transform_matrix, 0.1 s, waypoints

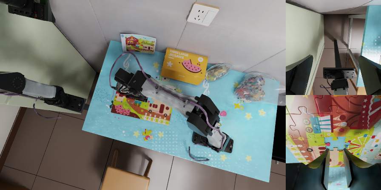R 130 -9 44, 0 4 -100, 100 1 0, 26. L 281 442 303, 48 -2 -88, 1 -100 2, 87. Camera -10 -35 832, 18 5 -98, 26 -97 0
right matrix: -0.014 1.000 0.002 0.130 0.999 0.014 0.035 -0.009 0.035 0.002 -0.999 0.044; gripper: 0.026
left matrix: 0.879 0.008 0.476 0.281 0.017 -1.000 -0.016 0.442 0.476 0.023 -0.879 0.303; gripper: 0.087

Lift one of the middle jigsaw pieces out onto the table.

right matrix: -0.017 1.000 0.003 0.130 0.999 0.017 0.046 -0.007 0.046 0.004 -0.999 0.030
